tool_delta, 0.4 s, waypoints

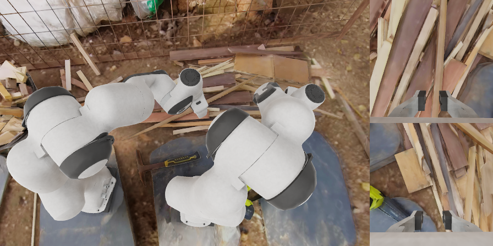R 418 918 244, 1 100 0, 29 0 96, 31. L 32 943 326, 5 100 4, 50 1 -87, 20. Camera 1098, 0 97 23, 100 0 0

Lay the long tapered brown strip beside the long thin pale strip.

R500500500500500500501 L558517511498504506502
